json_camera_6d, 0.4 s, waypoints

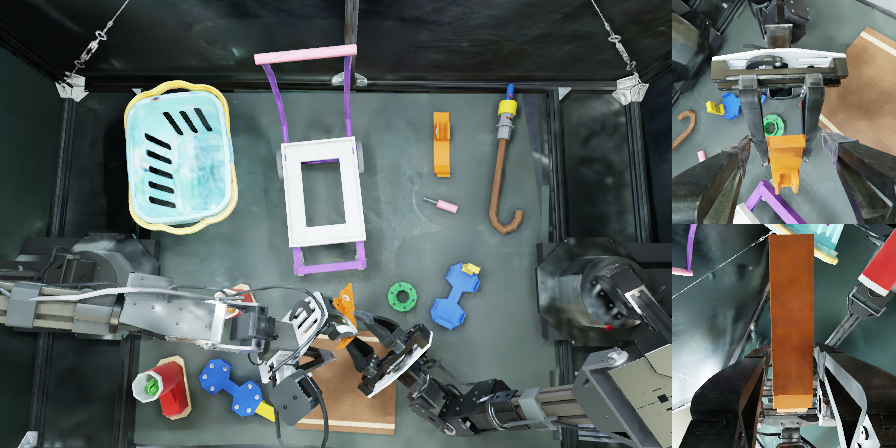R 24 162 687, -74 -67 8, -60 70 38, 31. L 6 178 627, 74 31 60, -60 71 37, 50. Camera 866, -1 -15 -99
{"right": {"position": [0.024, 0.162, 0.687], "rotation": [0.310, -0.232, 0.922, -0.601, 0.704, 0.379], "gripper": 0.031}, "left": {"position": [0.006, 0.178, 0.627], "rotation": [0.308, 0.631, -0.712, -0.598, 0.711, 0.371], "gripper": 0.050}}

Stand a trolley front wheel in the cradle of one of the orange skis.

{"right": {"position": [0.024, 0.162, 0.687], "rotation": [0.311, -0.232, 0.922, -0.601, 0.704, 0.379], "gripper": 0.000}, "left": {"position": [0.008, 0.181, 0.630], "rotation": [0.302, 0.639, -0.708, -0.603, 0.703, 0.377], "gripper": 0.050}}
